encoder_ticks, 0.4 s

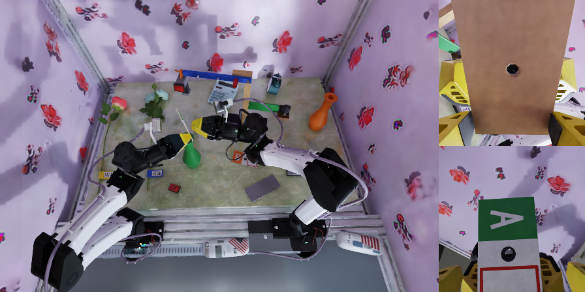R joints 41 88 49 55 -43 73, 256 58 321, 9 98 19, 47 13 -87, 80. L joints -28 46 26 30 37 -66, 219 83 310, 43 -89 12, -49 -12 86, 57. Camera -188 -22 942, 51 1 -86, -2 -100 -2
2509,3049,2604,2670,1553,2882,80,1734,2577,2347,2384,2475,1296,57

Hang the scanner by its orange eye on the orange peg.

2534,3069,2654,2632,1593,2857,80,1734,2577,2347,2384,2475,1296,46
